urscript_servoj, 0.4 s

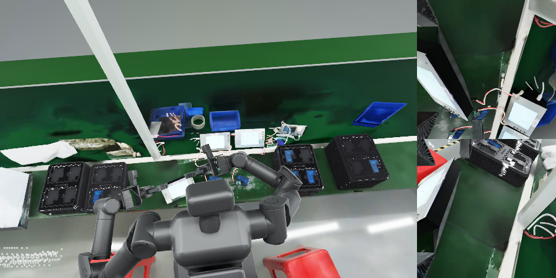R joints -36 -35 53 -106 -105 49 -24, 362 85 129, 10 76 -64, 47 -60 -64, 108. L joints 30 43 28 -126 94 68 7, 309 239 131, 43 -60 -68, -14 -79 60, 108. Camera -118 0 1409, 48 -3 -88, -10 -100 -2
servoj([-0.6307, -0.6131, 0.9166, -1.8517, -1.8323, 0.8609, -0.4195]) # right
rq_move(0) # right
servoj([0.5187, 0.7551, 0.4836, -2.2010, 1.6388, 1.1898, 0.1258]) # left
rq_move(0) # left

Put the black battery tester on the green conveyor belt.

servoj([-0.5529, -0.7562, 0.8139, -2.0022, -1.9532, 0.7675, -0.5308]) # right
rq_move(1) # right
servoj([0.3975, 0.9310, 0.3718, -2.1748, 1.6567, 1.2264, 0.1265]) # left
